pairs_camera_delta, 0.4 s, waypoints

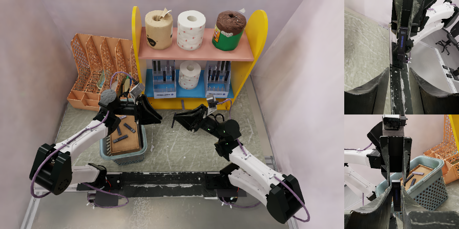R 22 6 738, -87 -49 -10, 19 -49 85, 13. L -55 14 757, 100 6 -5, -7 46 -89, 30. Camera 951, 3 -51 -86

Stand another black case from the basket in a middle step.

R: position x=+53 y=-41 z=+41 rotation rx=+5.0 ry=+15.2 rz=+15.5 grip=-13 | L: position x=-30 y=+12 z=+21 rotation rx=+3.1 ry=-12.8 rz=-6.2 grip=+1
